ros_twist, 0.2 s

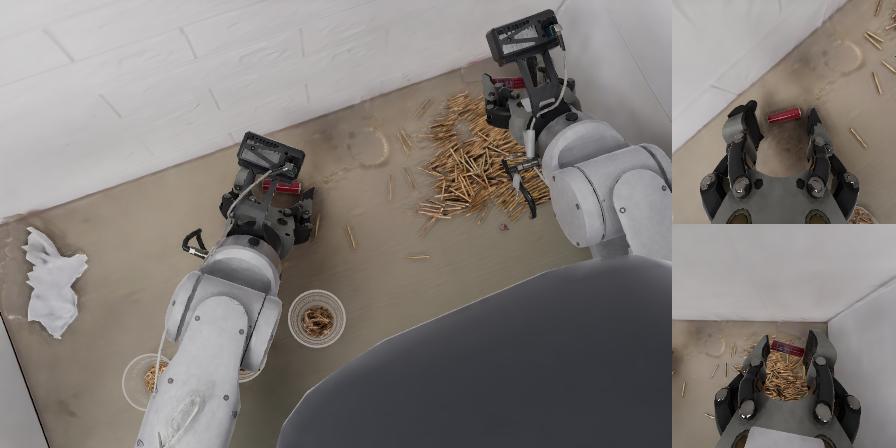R 428 -267 90, 76 0 -65, -1 -100 -1, 48. L 411 24 22, 60 -41 -69, -63 -77 -9, 61. Camera 192 35 1024, 15 -6 -99, -35 -94 0

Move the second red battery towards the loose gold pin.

right_twist: {linear: {x: 0.000, y: 0.000, z: 0.000}, angular: {x: 0.00, y: 0.00, z: 0.00}}
right_gripper: {position: 0.041}
left_twist: {linear: {x: 0.005, y: -0.001, z: 0.062}, angular: {x: 0.01, y: 0.02, z: -0.05}}
left_gripper: {position: 0.055}
